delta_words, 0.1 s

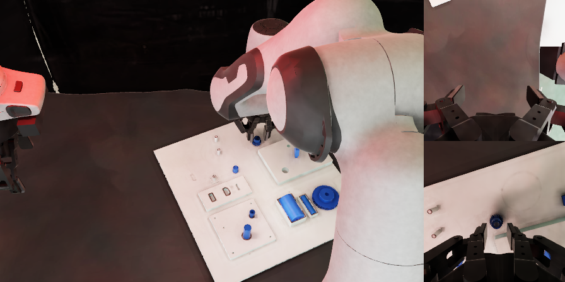R 114 912 692, 1 100 -2, 99 0 15, 29. L -324 672 440, 3 100 -3, 9 -3 -100, 85. Camera 961, 0 81 59, 100 0 0

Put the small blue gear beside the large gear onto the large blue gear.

R left 1 down 10 away 4 tipaway 1 close 1
